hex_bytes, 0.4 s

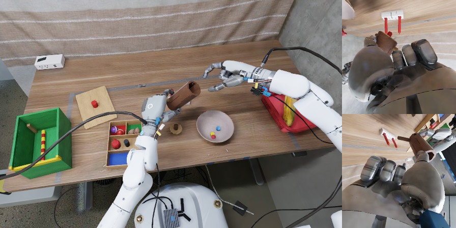R 143 591 516, -70 69 -15, 20 0 -98, 50, tips -54 -133 235, -52 -195 236, -20 -142 134, 1 -143 131, 21 -149 124. L 15 685 494, 43 73 54, -41 -37 83, 57, tips -71 133 220, -72 204 221, -32 149 122, -11 150 120, 9 156 113. Camera 850, 0 84 54, 100 0 0

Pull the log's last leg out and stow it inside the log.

7B27AF83F69C65E9327BE8008008008008008008008008008008008008008008007188905CE78C5BF7ECDA3800800800800800800800800800800800800800800800
